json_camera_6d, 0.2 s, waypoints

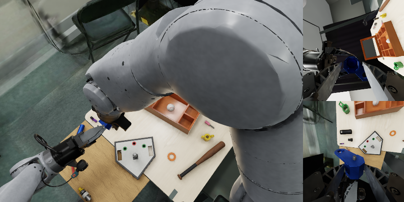R -136 61 657, -21 39 90, 77 63 -9, 42. L -156 80 658, 81 -57 15, -4 19 98, 53. Camera 902, 0 -47 -88
{"right": {"position": [-0.136, 0.061, 0.657], "rotation": [0.599, -0.677, 0.428, 0.774, 0.627, -0.091], "gripper": 0.042}, "left": {"position": [-0.156, 0.080, 0.658], "rotation": [0.583, 0.802, -0.134, -0.042, 0.195, 0.980], "gripper": 0.053}}

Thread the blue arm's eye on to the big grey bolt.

{"right": {"position": [-0.136, 0.061, 0.657], "rotation": [0.599, -0.677, 0.428, 0.774, 0.627, -0.090], "gripper": 0.000}, "left": {"position": [-0.150, 0.073, 0.659], "rotation": [0.583, 0.803, -0.126, -0.047, 0.188, 0.981], "gripper": 0.053}}
